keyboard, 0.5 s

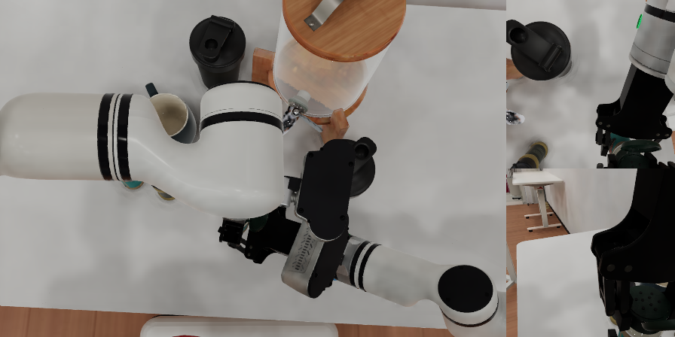R -5 717 101, -75 57 34, 41 -1 91, 37. L -3 656 100, -1 100 -1, -21 -1 -98, 36. Camera 865, 3 97 24, 100 -3 0

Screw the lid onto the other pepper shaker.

R> a1 r2 x37 L> a1 r2 q1 x36
